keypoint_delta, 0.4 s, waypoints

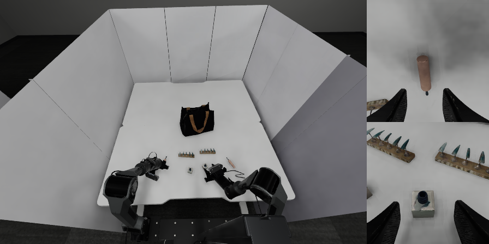R 151 903 353, -38 53 75, 89 0 45, 53. L -158 912 396, 18 87 46, -91 -2 41, 36. Camera 963, -1 78 63, 100 2 0

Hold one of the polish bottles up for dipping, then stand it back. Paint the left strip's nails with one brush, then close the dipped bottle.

R499500502504499504496498500 L501502503498501499506500495
